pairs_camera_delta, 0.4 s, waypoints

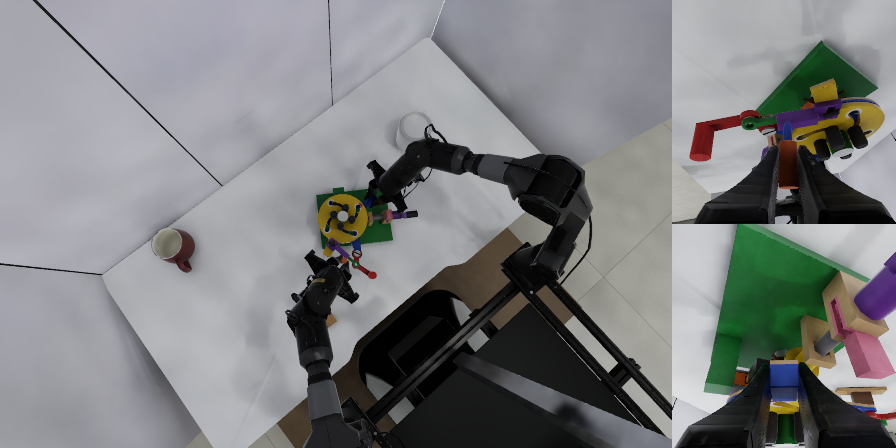R 95 -62 964, -44 42 79, 53 84 -16, 18. L 11 92 871, 29 -34 90, -71 -70 -3, 13. Camera 1022, 0 -20 -98

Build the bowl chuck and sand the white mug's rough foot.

R: position x=+0 y=+0 z=+0 rotation rx=-0.1 ry=+0.1 rz=+0.5 grip=-10 | L: position x=+32 y=+5 z=+3 rotation rx=-3.3 ry=+9.8 rz=-5.3 grip=-13
